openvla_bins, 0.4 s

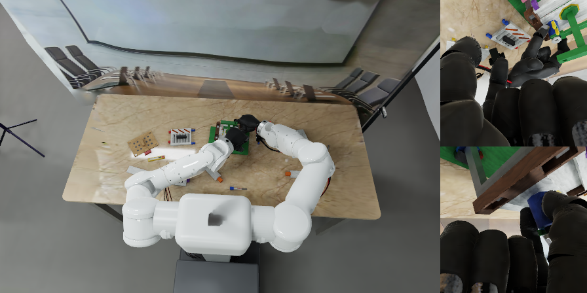R 85 -85 1382, -80 45 39, 25 85 -47, 18, tips 11 -131 186, 12 -160 186, -3 -130 114, 11 -124 105, 25 -126 96. L 107 -2 1223, 43 47 77, 28 -88 38, 24, tips -14 140 200, -13 162 187, -25 138 99, -4 131 97, 12 130 94. Camera 1308, -1 -47 -88

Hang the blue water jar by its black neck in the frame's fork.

124 127 128 128 128 128 0 128 128 128 128 128 128 128 128 128 128 128 128 128 128 128 128 128 128 128 128 128 64 128 128 128 128 128 128 128 128 128 128 128 128 128 128 128
